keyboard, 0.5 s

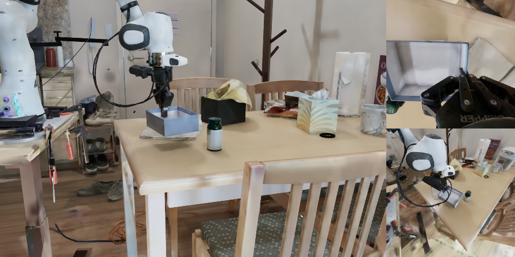R -104 285 1290, 3 100 2, -48 0 88, 3. Camera 382, 0 25 97, 100 0 0

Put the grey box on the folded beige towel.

> a13 f2 w69 x3
